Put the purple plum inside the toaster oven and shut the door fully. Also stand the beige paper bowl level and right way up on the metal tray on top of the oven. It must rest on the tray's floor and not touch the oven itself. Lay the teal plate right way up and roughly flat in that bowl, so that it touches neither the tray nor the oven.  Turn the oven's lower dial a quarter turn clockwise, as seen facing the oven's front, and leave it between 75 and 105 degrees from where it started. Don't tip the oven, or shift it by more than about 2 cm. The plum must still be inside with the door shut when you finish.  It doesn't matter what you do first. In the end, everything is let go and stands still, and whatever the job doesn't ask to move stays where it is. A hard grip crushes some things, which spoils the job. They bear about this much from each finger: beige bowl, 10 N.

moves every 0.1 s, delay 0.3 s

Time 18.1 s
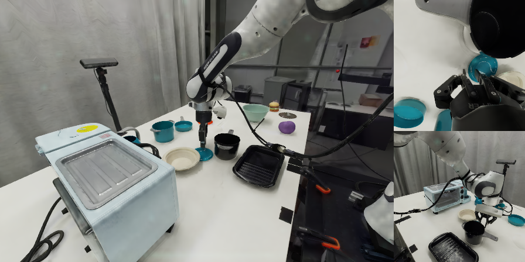C527 R505606420498599487483487402033e573476355

R501507494
R501506495
R501505496
R501505496
R501505496
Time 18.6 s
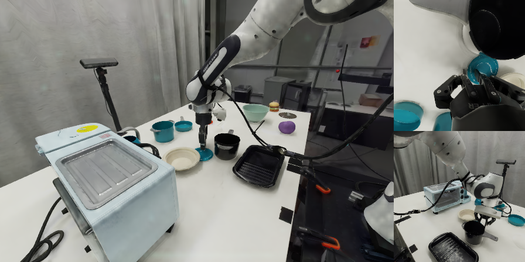C527 R505609419499599486483486402033e573476356

R500505496
R500504496
R500505496
R500500500500500500500
hold
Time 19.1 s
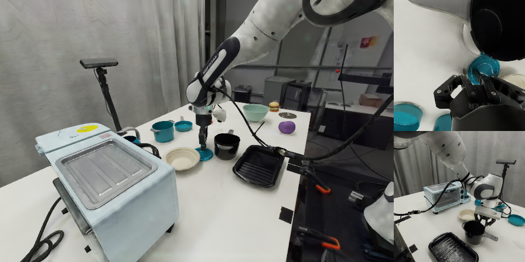C527 R505610419499599486483487402033e572477356

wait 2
R500501499
hold
R500502499500500500484
R500502498500500500484
R500502498500500500488
R500502498
R500502498
R500502498
R500502498
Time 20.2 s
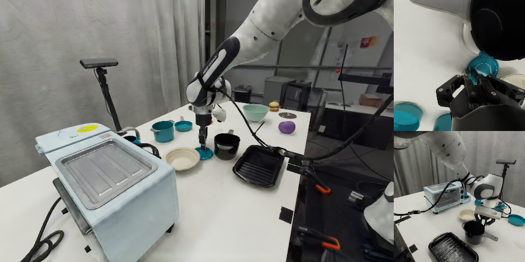C527 R505610419499599487483487402020e572477356

R500502498
R500502498
R500502498
R500502498
R500502498
R500500498500500500481
R500498499500500500481
R500495499500500500481
R500493499
R500491499
R501488500
